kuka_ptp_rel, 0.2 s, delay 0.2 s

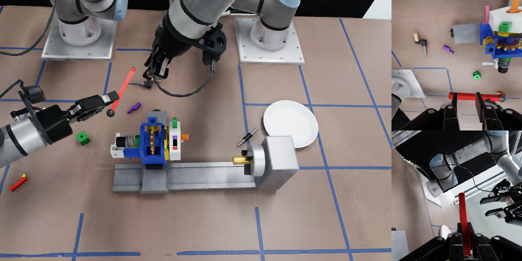R joints 79 -56 80 -29 -46 121, 471 -146 244, -57 82 -5, 36 30 88, 12. L joints -109 -97 -94 -76 61 -106, 432 -55 301, -11 -47 -88, 99 -9 -8, 28. Camera 869 17 792, -49 6 -87, 2 100 5

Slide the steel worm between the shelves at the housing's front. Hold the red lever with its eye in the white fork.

R: PTP_REL {A1 1.50, A2 2.91, A3 -5.00, A4 1.97, A5 -3.35, A6 -6.60}
R: GRIP(0.0)
L: GRIP(27.8)
